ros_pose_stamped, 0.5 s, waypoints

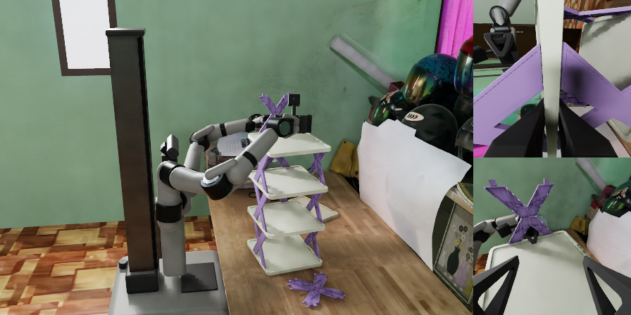R 506 -12 610, 22 96 -19, 97 -23 0, 90. L 480 145 516, 17 -97 -18, -3 18 -98, 15. Base. Camera 67 -1648 1079, 13 93 -34, 99 -13 0
right_pose: {position: {x: 0.5055, y: -0.0120, z: 0.6103}, orientation: {x: -0.605, y: -0.481, z: -0.497, w: 0.395}}
right_gripper: {position: 0.0896}
left_pose: {position: {x: 0.4799, y: 0.1452, z: 0.5157}, orientation: {x: -0.067, y: 0.765, z: -0.638, w: 0.057}}
left_gripper: {position: 0.0149}
base: {forward: 0.0000, left: 0.0000, turn_left: 0.000}

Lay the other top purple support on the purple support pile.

right_pose: {position: {x: 0.4874, y: 0.1064, z: 0.6031}, orientation: {x: -0.488, y: -0.577, z: -0.420, w: 0.503}}
right_gripper: {position: 0.0900}
left_pose: {position: {x: 0.4798, y: 0.1452, z: 0.5157}, orientation: {x: -0.067, y: 0.765, z: -0.637, w: 0.057}}
left_gripper: {position: 0.0000}
